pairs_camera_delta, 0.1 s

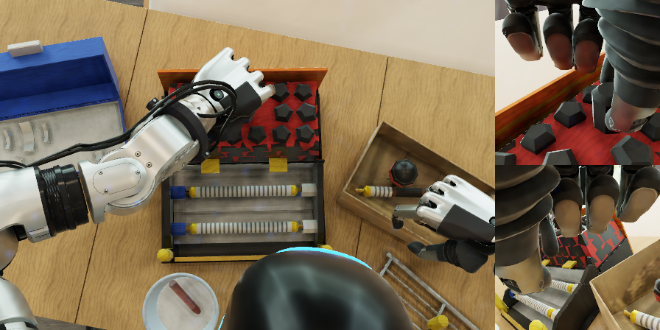R 186 83 710, -58 34 74, 55 83 5, 21, tips -10 -89 135, -11 -122 137, 0 -89 87, 13 -92 84, 29 -94 79. L -2 -68 740, 9 15 99, 68 -73 5, 31, tips -8 83 143, -10 126 145, 3 86 87, 16 91 87, 32 92 84. Camera 879, 3 -16 -99

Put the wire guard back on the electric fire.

R: position x=+18 y=+25 z=+9 rotation rx=-5.1 ry=-1.0 rz=+12.3 grip=+9 thumb thumb_x=+0 thumb_y=+1 thumb_z=+0 index index_x=+0 index_y=-1 index_z=+0 middle middle_x=+0 middle_y=+0 middle_z=+0 | L: position x=+0 y=+2 z=-7 rotation rx=-0.3 ry=-0.2 rz=+0.0 grip=+5 thumb thumb_x=+0 thumb_y=+0 thumb_z=+0 index index_x=+0 index_y=-1 index_z=+0
